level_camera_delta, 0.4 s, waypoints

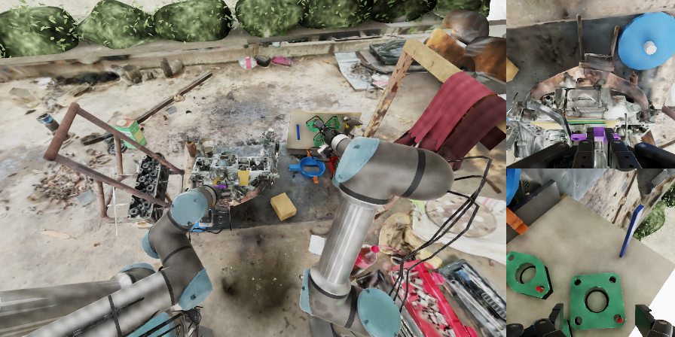R 312 704 828, -22 32 92, -65 -75 11, 79. L -150 676 452, 3 75 66, -100 2 2, 14. Camera 924, -1 77 63, 100 2 0

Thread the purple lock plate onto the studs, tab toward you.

R500500501499499500499 L504508520498500500486
